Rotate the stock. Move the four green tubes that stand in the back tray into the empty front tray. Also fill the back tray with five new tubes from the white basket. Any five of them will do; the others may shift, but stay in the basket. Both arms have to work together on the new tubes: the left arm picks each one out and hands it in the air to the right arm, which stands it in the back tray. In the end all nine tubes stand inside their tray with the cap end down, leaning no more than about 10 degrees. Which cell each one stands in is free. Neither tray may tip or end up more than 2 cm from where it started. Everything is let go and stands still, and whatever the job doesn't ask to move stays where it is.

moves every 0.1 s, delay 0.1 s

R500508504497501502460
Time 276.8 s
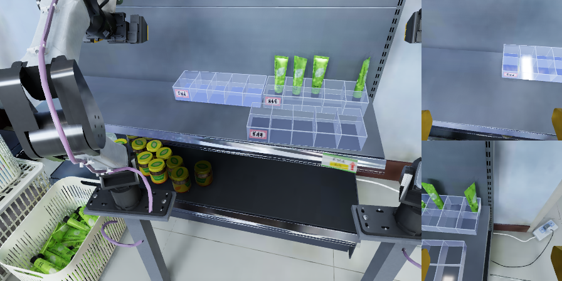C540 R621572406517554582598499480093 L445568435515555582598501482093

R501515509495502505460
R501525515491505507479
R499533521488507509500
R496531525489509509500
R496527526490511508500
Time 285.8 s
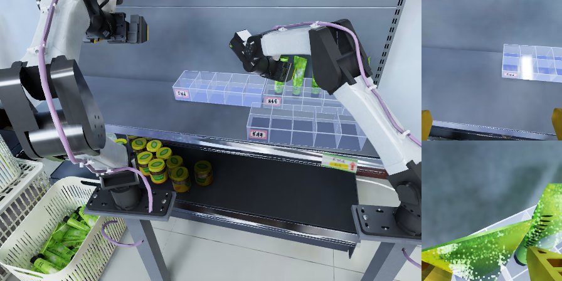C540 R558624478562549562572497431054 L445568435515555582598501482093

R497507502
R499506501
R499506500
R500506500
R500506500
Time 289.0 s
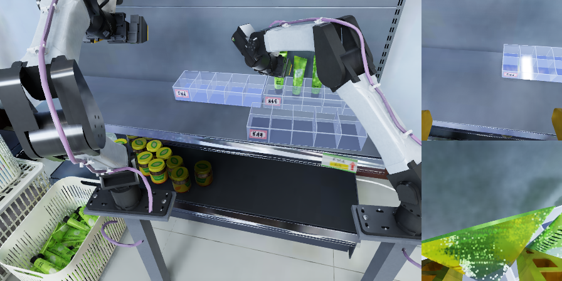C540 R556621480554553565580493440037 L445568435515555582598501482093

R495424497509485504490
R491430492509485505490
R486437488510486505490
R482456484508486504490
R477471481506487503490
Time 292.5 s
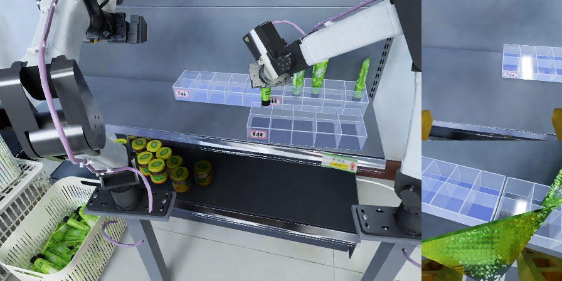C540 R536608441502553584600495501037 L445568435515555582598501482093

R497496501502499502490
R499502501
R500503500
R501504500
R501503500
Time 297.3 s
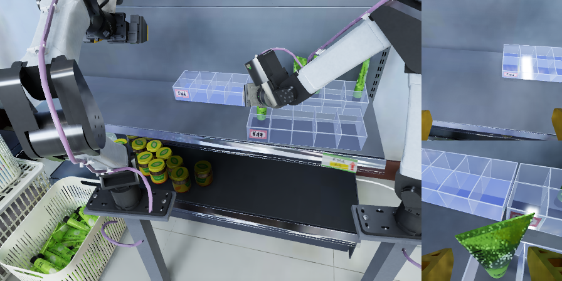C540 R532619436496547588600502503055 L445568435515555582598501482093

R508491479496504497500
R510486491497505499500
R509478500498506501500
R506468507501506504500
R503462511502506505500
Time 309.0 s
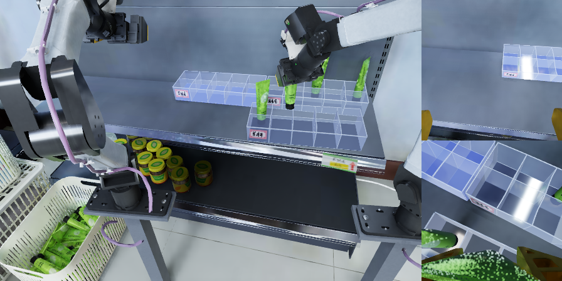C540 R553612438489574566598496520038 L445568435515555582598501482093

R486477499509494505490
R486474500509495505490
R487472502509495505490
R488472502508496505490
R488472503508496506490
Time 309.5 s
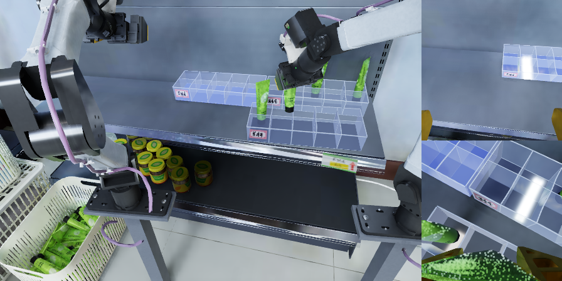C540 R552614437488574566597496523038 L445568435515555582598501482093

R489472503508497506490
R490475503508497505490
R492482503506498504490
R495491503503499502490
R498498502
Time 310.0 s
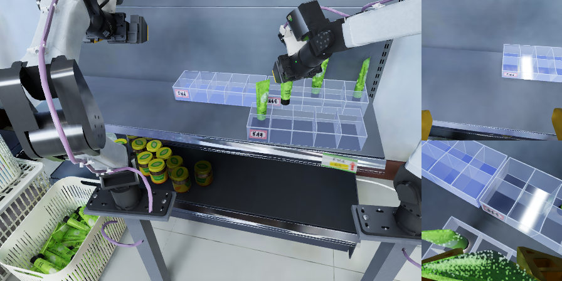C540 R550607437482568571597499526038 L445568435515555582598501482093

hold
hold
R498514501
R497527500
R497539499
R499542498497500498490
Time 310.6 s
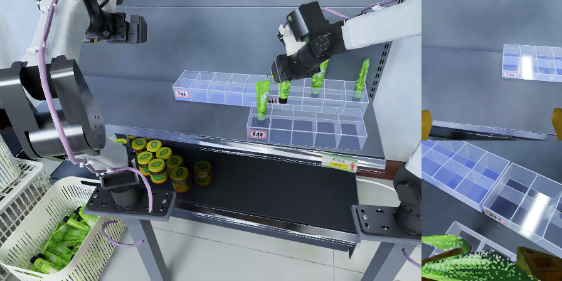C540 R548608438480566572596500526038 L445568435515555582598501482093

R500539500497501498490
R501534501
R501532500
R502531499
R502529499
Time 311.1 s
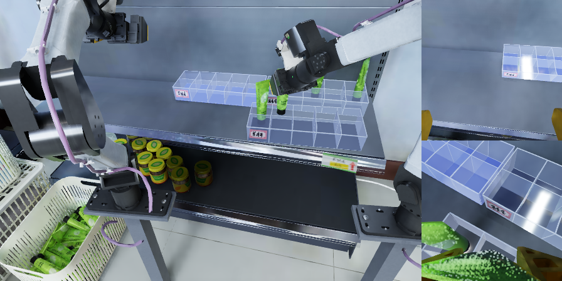C540 R548617437480566572596500527038 L445568435515555582598501482093

R502527498
R502527498497501499490
R503528497497501498490
R503529497496501498490
R503526497496501498490
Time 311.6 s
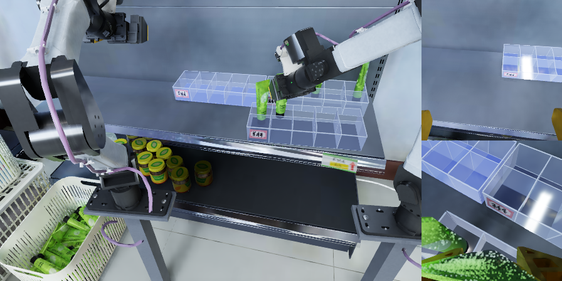C540 R547621438480566573596500527038 L445568435515555582598501482093

R503522497496501498490
R504520496496501498490
R504520495496501498490
R504520495496501498490
R505520495496501498490
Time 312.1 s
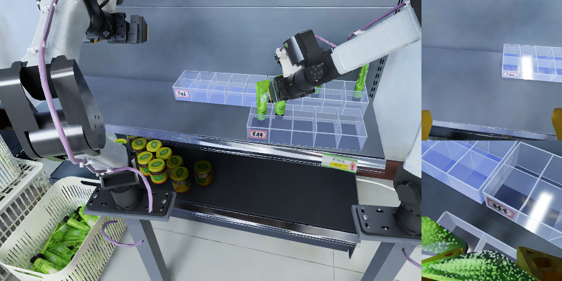C540 R547622438479565573596500527038 L445568435515555582598501482093

R504518496496501498490
R503511497497501499490
R501504499
hold
hold
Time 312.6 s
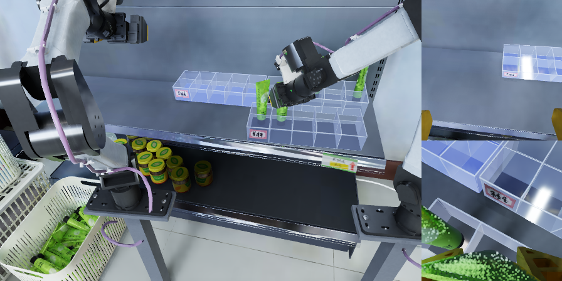C540 R548627437481568571596499527038 L445568435515555582598501482093

R501500500500501500517
R501500500500500500517
R501500500500500500516
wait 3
R500491499502500501500
R500482499504500502500
R502473494505500502500
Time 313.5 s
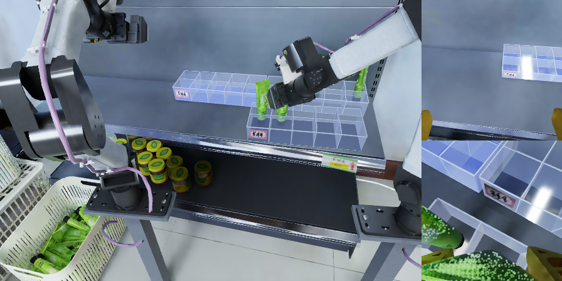C540 R548627437481568571596499527054 L445568435515555582598501482093

R503464490506500503500
R505464483504500502500
R507472476
R510487474496501497500
R513497476493502495500
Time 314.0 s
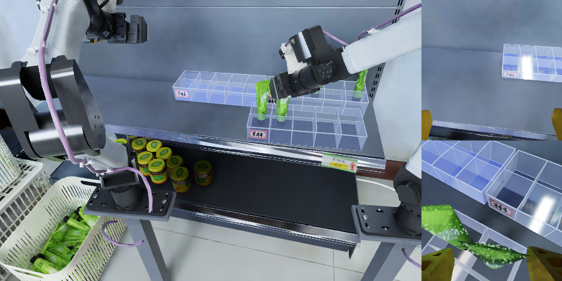C540 R548616433477562575596502528054 L445568435515555582598501482093

R516495485493504495500
R518488491495506495500
R518480499498507496500
R516471506501508498500
R516469510503508499500
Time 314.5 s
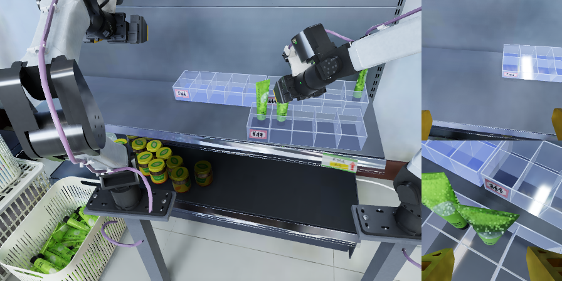C540 R551617429481569570597500526054 L445568435515555582598501482093

R517471511503508499500
R517476509502507499500
R515477508502506499500
R514479508502506499500
R513480507502506499500
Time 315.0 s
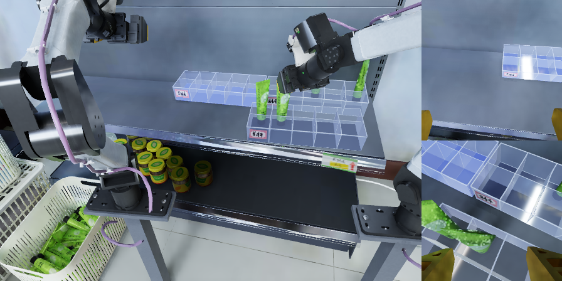C540 R554612432485568572598500520054 L445568435515555582598501482093

R512481508502506499500
R513482508502506499500
R514483509502506499500
R514484510502506498500
R516485512502507498500
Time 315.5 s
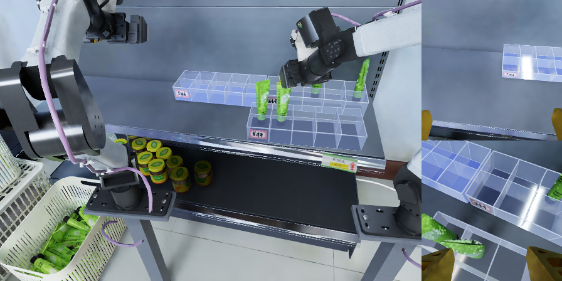C540 R556609434487567573599501517054 L445568435515555582598501482093

R517485514502508498500
R522487518502510498500
R526490522501512498500
R533494527501514498500
R537497531502516498500
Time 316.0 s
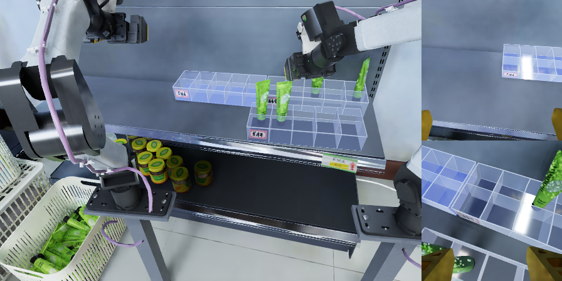C540 R563607441494565576600500507054 L445568435515555582598501482093

R532498526502514498500
R531500528504513498500
R530498529506513499500
R530498532508513499500
R523493525508510499500
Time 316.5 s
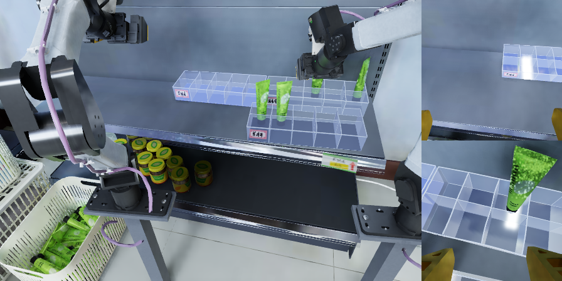C540 R573613448506567574600498494054 L445568435515555582598501482093

R517492523508508500500
R514492522507507500500
R515496522506507500500
R515498520505507499500
R513494519506506499500
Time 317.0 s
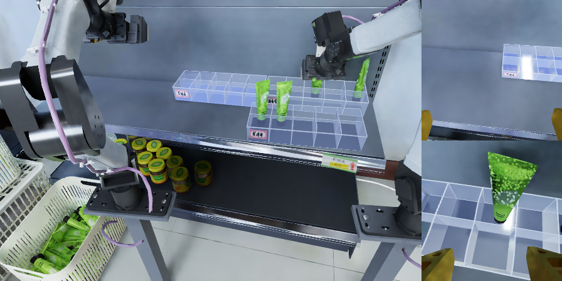C540 R579618454511565575599498487054 L445568435515555582598501482093

R511491518506505499500
R510490518506504499500
R510491518505504499500
R509491518505503499500
R508491517505503499500
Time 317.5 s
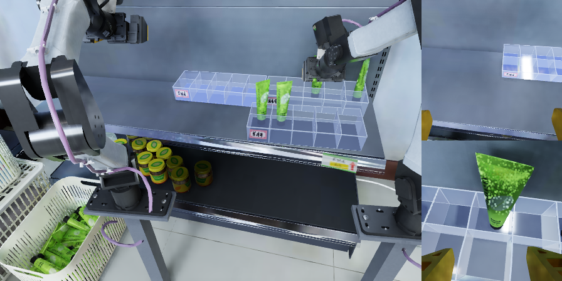C540 R580619456512563576599499485054 L445568435515555582598501482093

R507489514504503499500
R505488512504502499500
R505487511504502499500
R505488510504502499500
R505488510503502499500
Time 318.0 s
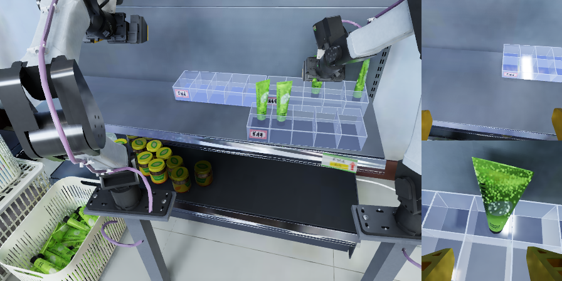C540 R581620458513563577599499484054 L445568435515555582598501482093

R505489509503502499500
R505490508503502499500
R505496504
R503499501
hold
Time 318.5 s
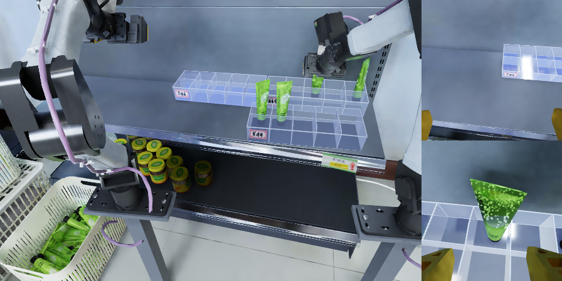C540 R582617460514560578598500482054 L445568435515555582598501482093

hold
hold
hold
R503506511
R506512520
R508516524
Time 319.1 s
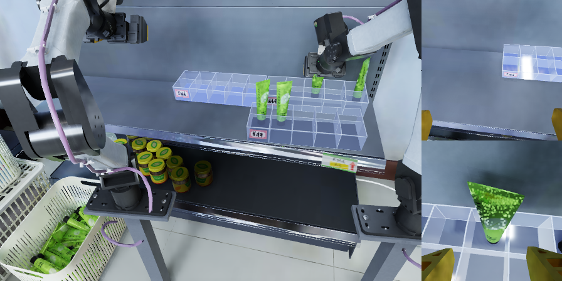C540 R583618462515560579598499482054 L445568435515555582598501482093

R505513516
R499509513
R495506513501497502500
R495507514501497502500
R497509511499497502500
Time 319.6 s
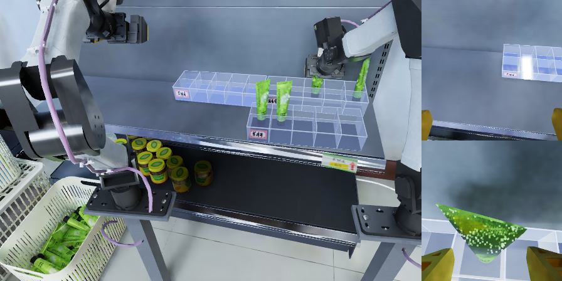C540 R586623469518560578598497479054 L445568435515555582598501482093

R497508509499497502500
R496507508499497502500
R495507507499496502500
R495508507499496502500
R496508506499497502500
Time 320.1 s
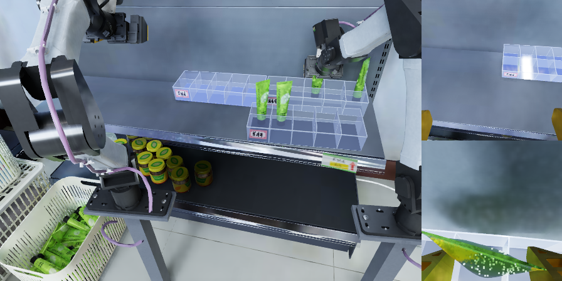C540 R587625472518560578598497479054 L445568435515555582598501482093

R495506504500497503500
R495504502500497503500
R494503500500497503500
R495503500499497502500
R495504499499497502500
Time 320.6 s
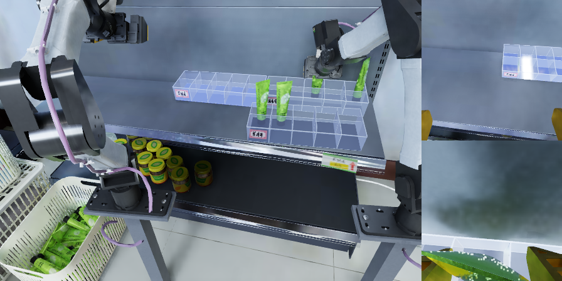C540 R587626474518559579598497479054 L445568435515555582598501482093

R495504499499497502500
R495504499499497502500
R497504499
R498504498
R500503498
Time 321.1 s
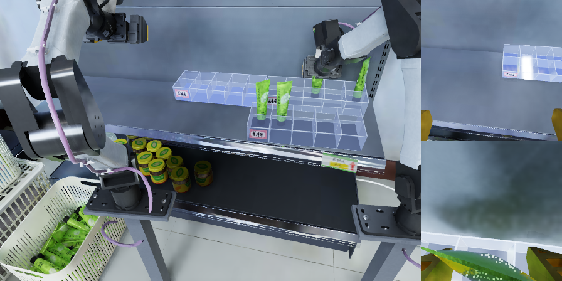C540 R586626474516559579598499482054 L445568435515555582598501482093

R500503498
R501503498
R501503498
R501503498
R501503498
R501503498
R501503498
R500503498
R500501499
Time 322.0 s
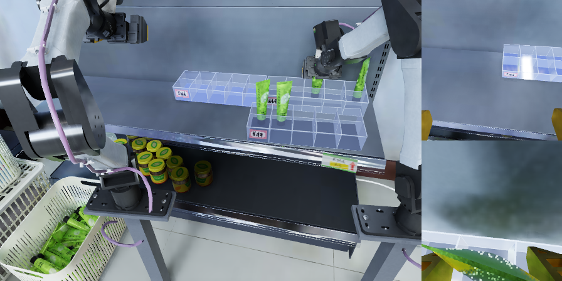C540 R586626474515560579598499482054 L445568435515555582598501482093

hold
hold
hold
R500500500500500500460 L492507506498496499500
R500500500500500500460 L483514512496493499500
R499498500500500500464 L473522517494489498500
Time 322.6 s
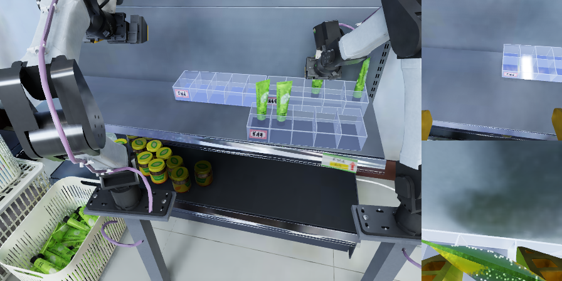C540 R586626474515560579598499482037 L445568435514555582598501482093

R498496501500500500464 L465527520494485497500
R498494501500500500464 L464530520493484497500
R497488501 L463529518494484497500
R496483502 L461525516496483497500
R495478502 L459526515496483497500
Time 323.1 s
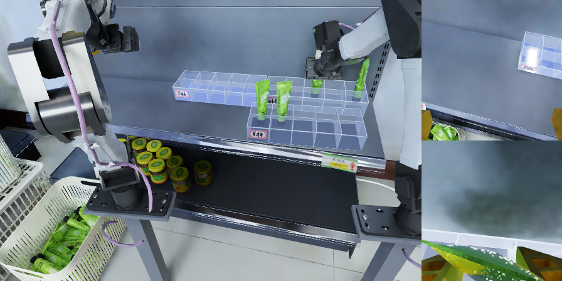C540 R586626474515560578598499482037 L434580442505564577600495497093

R495477502 L469521512497486498500
R494469503 L469522509496486498500
R494462503 L466524507496486498500
R494454503 L460529507495484498500
R496457502 L468526505496486498500
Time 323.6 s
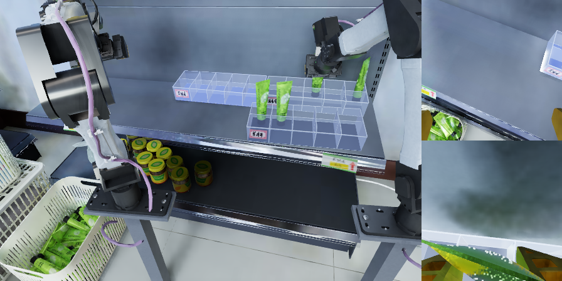C540 R586625474515562577598498482037 L423588445495569572599492514093

R495453499503500501490 L469526502496486498500
R495448498503500501490 L466525500496486498500
R495441498504500501490 L460531500495483498500
R495444498505500501490 L468527499496486498500
R493440492507499502490 L470528497496487498500
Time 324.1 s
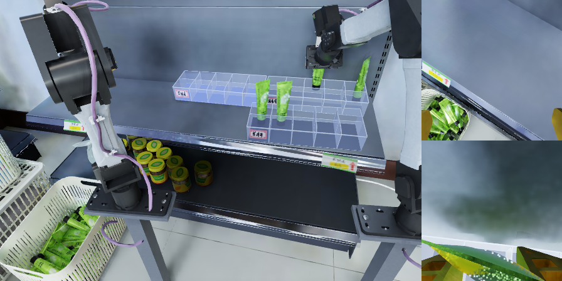C540 R585618475515563576598497482037 L411599446487575565595491529093

R491435488508498502490 L468527495496486498500
R490428484510497502490 L463532493495484498500
R489434487509497502490 L470529493495486498500
R486446484508495502490 L471530491495486498500
R484461480505494501490 L469530489495485498500
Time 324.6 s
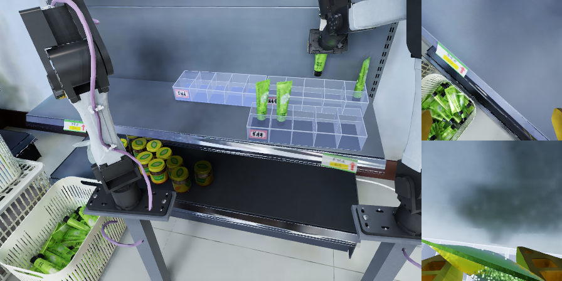C540 R584603472514558580599500483037 L401609444481579558590490543093

R482469476503493501490 L465535486494484497500
R485475477502494500490 L472530487495486498500
R485479476502493500490 L474530485495486498500
R485483474502493500490 L474530483495486498500
R483484470502492500490 L469536479494484497500
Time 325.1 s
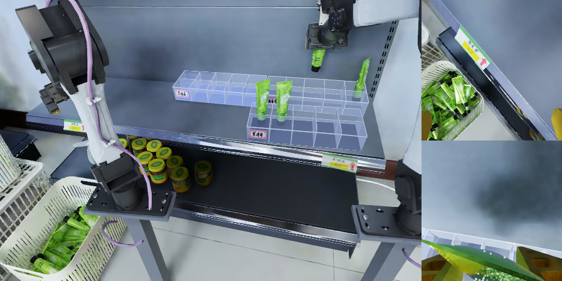C540 R581599467509557582599500489037 L392618440476583551582489556093

R484480477503493501490 L475531481495486497500
R484478478504493501490 L477531480495486497500
R485481477504492501490 L478531478495486498500
R484485473503491501490 L474537474494484497500
R485483480504493501490 L480532477494486497500
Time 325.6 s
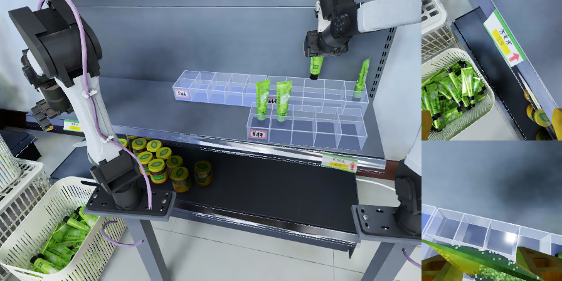C540 R577601458503559580600499496037 L384629433473586542572489568093

R485481481505493501490 L481532475494486497500
R484483480505492501490 L482531473494486497500
R484485475505491501490 L480537468493484497500
R486481482506493502490 L485532472494486497500
R486481482507493502490 L488532471494486497500
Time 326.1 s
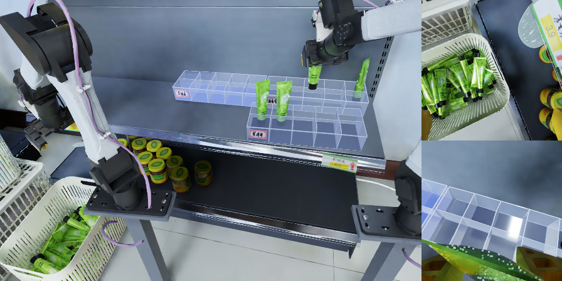C540 R573604450498562579600498504037 L377640425471590532560491579093

R485483482506492502490 L488531469494486497500
R484487477505491502490 L486537463493484496500
R486484483506493502490 L490532468493486496500
R487484483506493502490 L494530469494487496500
R487484485506493502490 L495527471494487497500
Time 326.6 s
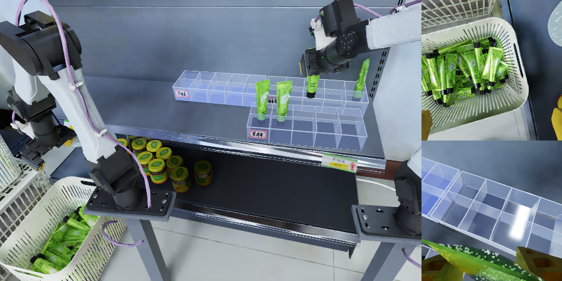C540 R570606443492562578599498512037 L372650415471593523548493588093

R488485484506493502490 L496528469494487497500
R488484486506494503490 L497528469493488496500
R489483489506495503490 L499523474494490497500
R490484491506495502490 L500519477495491497500
R491485492505495502490 L502517479495492498500
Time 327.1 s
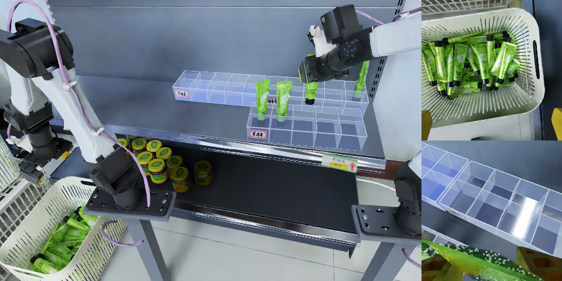C540 R568608437488563577599498517037 L370657408471594517537495593093

R491486493505496502490 L503517480495493497500
R491485494505496502490 L504517480495493497500
R491485494505496502490 L503516480495493497500
R492485494505496502490 L504516480495493497500
R492485494505497502490 L504516480495493497500
